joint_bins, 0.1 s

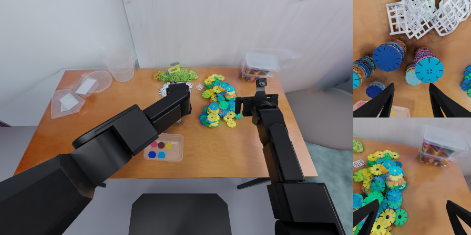R joints -5 9 0 -87 1 0 34, 605 -277 130, 85 -10 -52, -2 -99 17, 99. L joints 36 1 -56 59 41 55 -72, 572 21 55, 7 1 -100, 17 -98 0, 51. Torso joints 16. Base. Camera 219 25 641, 50 0 -87, 0 -100 0

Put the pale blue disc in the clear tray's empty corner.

128 128 128 128 128 128 128 254 128 129 128 126 129 127 130 134 128 128 128 128
